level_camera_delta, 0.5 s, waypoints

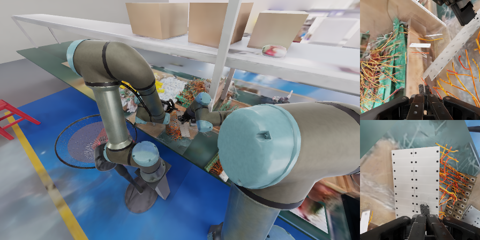R 19 618 562, -34 89 29, -93 -27 -25, 0. L -35 600 692, 74 58 34, -35 77 -53, 2. Camera 716, 0 73 69, 100 0 0

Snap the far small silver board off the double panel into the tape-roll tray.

R573404429502517494500 L497454443507515503498
